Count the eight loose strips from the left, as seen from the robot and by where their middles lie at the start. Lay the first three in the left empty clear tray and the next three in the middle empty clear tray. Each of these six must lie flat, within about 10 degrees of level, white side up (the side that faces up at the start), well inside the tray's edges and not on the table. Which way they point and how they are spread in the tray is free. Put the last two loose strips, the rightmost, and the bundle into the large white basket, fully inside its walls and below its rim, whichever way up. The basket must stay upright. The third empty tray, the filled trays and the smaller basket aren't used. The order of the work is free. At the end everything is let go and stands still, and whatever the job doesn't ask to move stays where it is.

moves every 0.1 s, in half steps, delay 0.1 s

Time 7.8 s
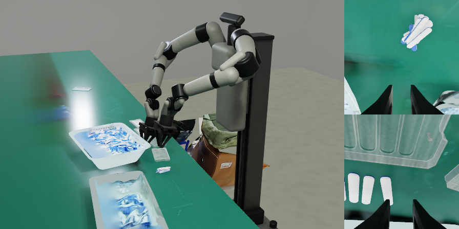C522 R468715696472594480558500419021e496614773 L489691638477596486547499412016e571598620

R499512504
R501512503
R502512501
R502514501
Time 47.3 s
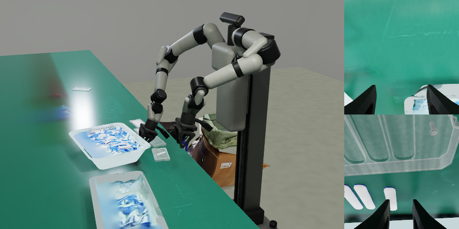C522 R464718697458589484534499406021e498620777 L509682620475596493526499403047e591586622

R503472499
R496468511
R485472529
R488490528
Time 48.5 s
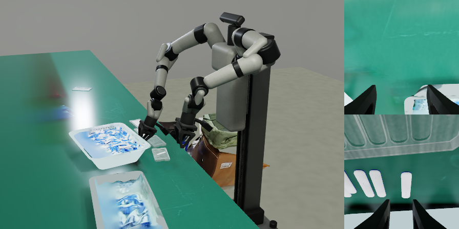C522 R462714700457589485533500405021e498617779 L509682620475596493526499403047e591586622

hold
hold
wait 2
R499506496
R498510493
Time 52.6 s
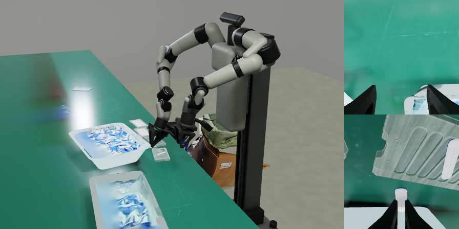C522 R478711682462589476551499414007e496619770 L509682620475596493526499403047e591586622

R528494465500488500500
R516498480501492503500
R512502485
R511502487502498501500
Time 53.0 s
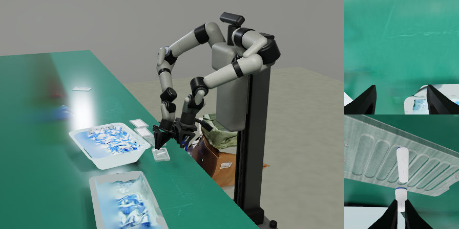C522 R484711675464589473558498418007e496620766 L509682620475596493526499403047e591586622

R511502487502498501500
R508502490
R506502494502498501500
R506502496
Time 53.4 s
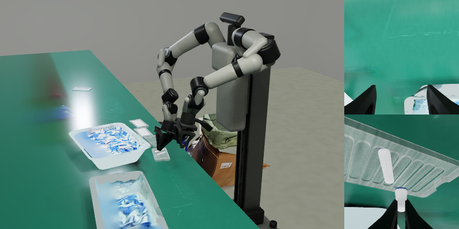C522 R486711672465589472559498419007e496621764 L509682620475596493526499403047e591586622

R506504496
R506504494
R506502496502498501500
hold
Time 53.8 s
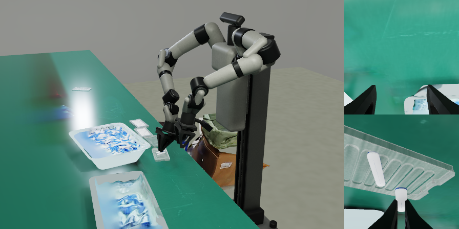C522 R488711671465589472560498420007e496622763 L509682620475596493526499403047e591586622

R497500503
R497500503
R497500503
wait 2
R501510504
R504520506
R506524502
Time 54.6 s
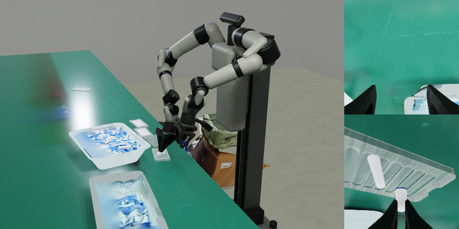C522 R488712672465589473561499420007e496622762 L509682620475596493526499403047e591586622

R508520496
R502508494498500499514
R504502495498500499510
R504500495
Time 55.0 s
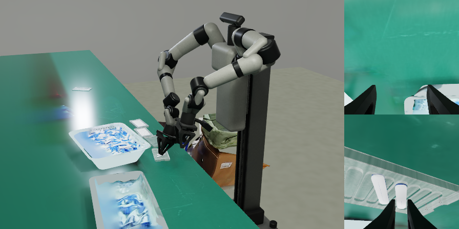C522 R488716673464590474561501420014e496624762 L509682620475596493526499403047e591586622

R504500495
R504500495
R504498495
R504486495
R503472497
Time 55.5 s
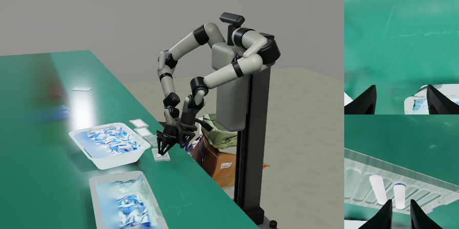C522 R488716672465590474561500420017e496623762 L509682620475596493526499403047e591586622

R482462519
R462464546500506500500
R444480565503514499505
R444492565504516495505
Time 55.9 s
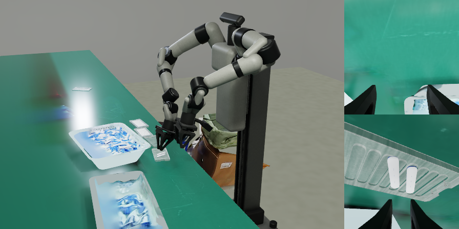C522 R485711677464590474559500419018e496619766 L509682620475596493526499403047e591586622

R455492554502514494500
R452494555502516494500
R450496561502520494500
R449494558504522495500
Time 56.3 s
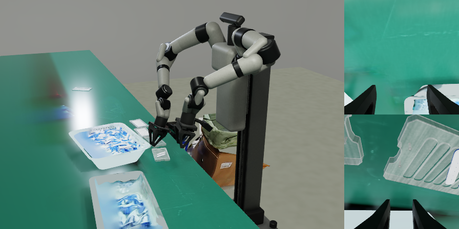C522 R477711688466592479551499414021e497615773 L509682620475596493526499403047e591586622

R448500560504522495500
R447504557502518494500
R455506554502514494500
R469520540501512496500
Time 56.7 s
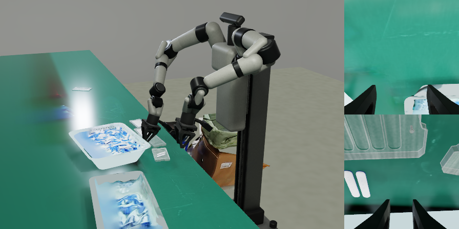C522 R467712699467593486539500408021e498614777 L509682620475596493526499403047e591586622

R483534524501508498500
R496532511
R502522501
R502510490
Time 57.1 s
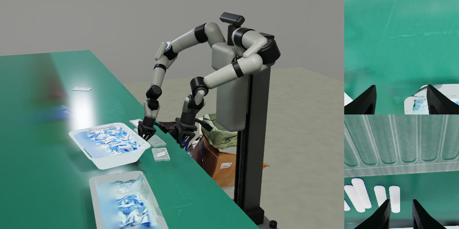C522 R464717705467594489534501406021e498616778 L509682620475596493526499403047e591586622

R500510494
R502508494
R504506495
R505506491
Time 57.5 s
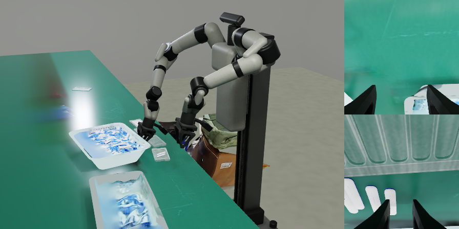C522 R463718703466593488535501406021e498617777 L509682620475596493526499403047e591586622

R508506490
R511506487
R511506487
R512490491
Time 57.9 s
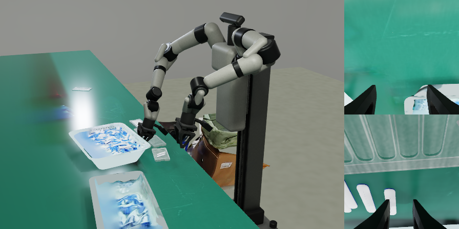C522 R463718701466593487535500406021e497617776 L509682620475596493526499403047e591586622

R510472497
R500468511
R484468526
R486488527
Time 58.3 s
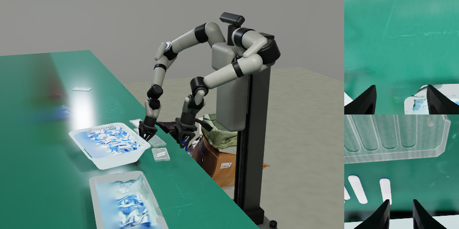C522 R464714700467593487535499406021e497615777 L509682620475596493526499403047e591586622

R495500513
R504508501
R505510498
R505510498
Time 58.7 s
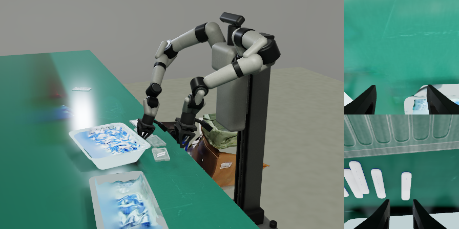C522 R462714704466593488534500406021e498614778 L509682620475596493526499403047e591586622

R503506497
hold
hold
hold
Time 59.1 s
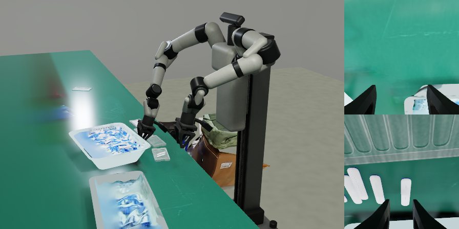C522 R463715703467594488534500406021e498615778 L509682620475596493526499403047e591586622

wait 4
R492500493496500511500
R488500487493500519500
R498502489493498512500
R506508496
R501510498
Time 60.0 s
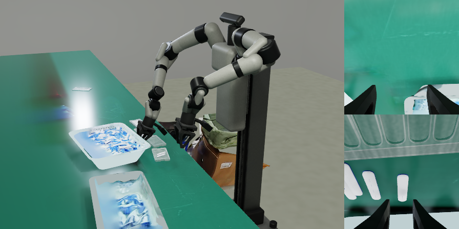C522 R461715702459590485535500406021e498616778 L509682620475596493526499403047e591586622

R502510501
R502510501
R500510500
R500510500
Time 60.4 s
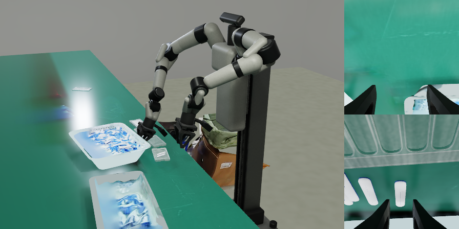C522 R461717702459590484535500406021e498617778 L509682620475596493526499403047e591586622

R503510499
R502506501
hold
hold
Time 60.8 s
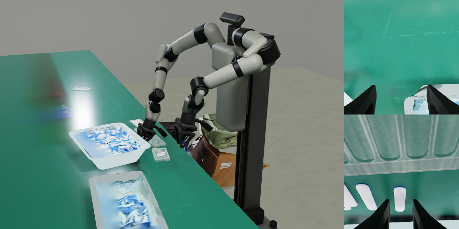C522 R461718701459590484535500406021e498618778 L509682620475596493526499403047e591586622

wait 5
R502502501500502500495
R502504501500502500495
R504504501502500501495
R504502501502500501495
R504502501501500498495
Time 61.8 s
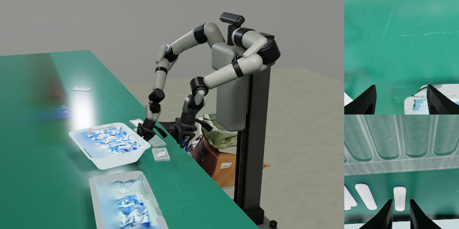C522 R461718701458589484535499406015e498618778 L509682620475596493526499403047e591586622

R504502499501500498495
R502502501500500500495
R502502501500500500495
R506504502501500498495
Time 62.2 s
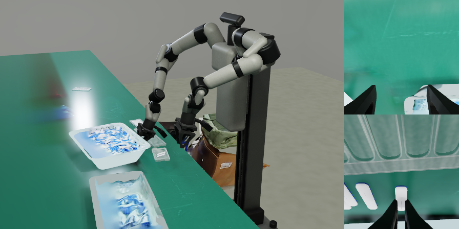C522 R461718701458589484534500406007e498618778 L509682620475596493526499403047e591586622

R504502501501500498495
R504504501501500498495
R504488501501500498507
R504474501
R518458485500498500500
R530450475501494503500
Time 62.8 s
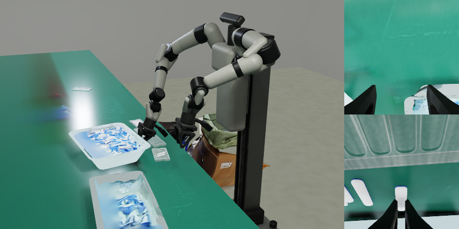C522 R462716700459589483536499407007e498617778 L509682620475596493526499403047e591586622

R546468466502486501500
R552486463502480501500
R552494463502480501500
R554494456502478501500
